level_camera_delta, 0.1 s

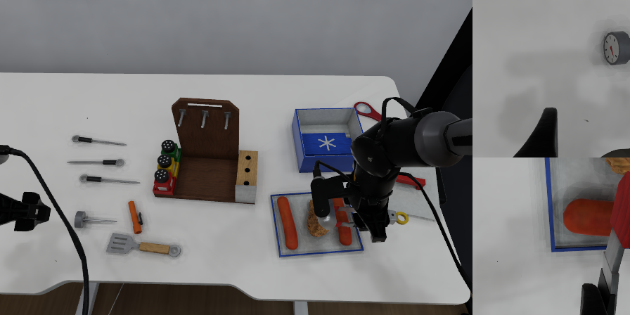R 232 549 241, 19 98 -2, 0 2 100, 35. L -352 475 215, 2 94 34, 100 -1 -4, 80. Camera 634, 0 83 56, 100 0 0

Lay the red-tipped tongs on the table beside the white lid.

R571516498502502501498 L500500500500500500501
